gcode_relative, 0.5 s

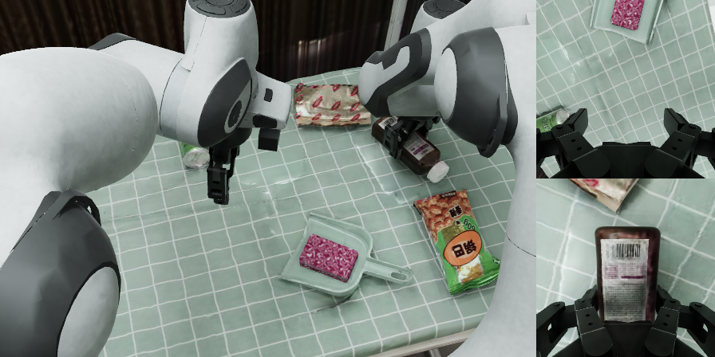R 593 -356 26, 0 0 -100, 46 -89 0, 57. L 448 5 208, 0 2 -100, -95 32 0, 85. Camera -145 49 1019, 58 -10 -81, -18 -98 0

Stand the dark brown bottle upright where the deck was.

T1 G91 G1 X0.7 Y1.8 Z25.6 A0.1 B0.4 C-0.3 S17.7
T2 G91 G1 X19.5 Y61.1 Z43.7 A0.0 B0.2 C4.2 S85.0
